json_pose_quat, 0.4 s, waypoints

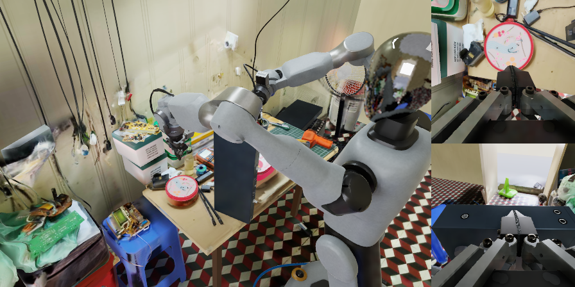R 423 161 426, -27 92 -27, 96 29 3, 1. L 616 281 254, 22 -20 -96, -97 -15 -19, 4. Camera -186 832 1023, 59 -55 -59, -68 -73 0
{"right": {"position": [0.423, 0.161, 0.426], "rotation": [0.480, -0.467, -0.645, -0.369], "gripper": 0.001}, "left": {"position": [0.616, 0.281, 0.254], "rotation": [0.005, 0.744, -0.652, 0.149], "gripper": 0.004}}

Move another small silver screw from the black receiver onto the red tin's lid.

{"right": {"position": [0.420, 0.155, 0.405], "rotation": [0.475, -0.479, -0.649, -0.352], "gripper": 0.002}, "left": {"position": [0.636, 0.287, 0.125], "rotation": [0.019, 0.756, -0.637, 0.149], "gripper": 0.000}}
